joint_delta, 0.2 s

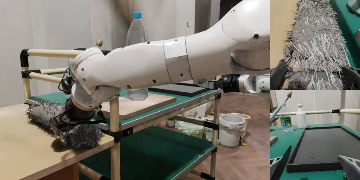R joints -108 -92 87 -99 1 -3 -1, 485 -167 82, 99 3 -13, 2 -100 -6, 86. L joints 61 -50 -84 -43 -28 30 -35, 577 473 34, 73 -20 -65, -5 -97 24, 85. Camera 5 829 262, 66 -72 -19, -74 -67 0

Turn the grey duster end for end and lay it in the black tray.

L499497502507501493500500
